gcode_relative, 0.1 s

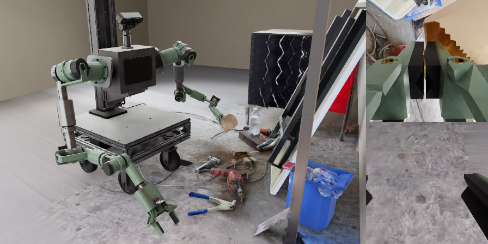R 735 -433 200, 75 0 -67, -1 -100 -1, 75. L 347 605 230, 81 -58 -12, -11 -35 93, 1. Base. Camera 1434 -1210 1028, -60 73 -34, 77 63 0

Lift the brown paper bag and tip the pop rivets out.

T2 G91 G1 X-5.1 Y-1.2 Z-13.6 A1.9 B6.3 C-2.5 S0.0
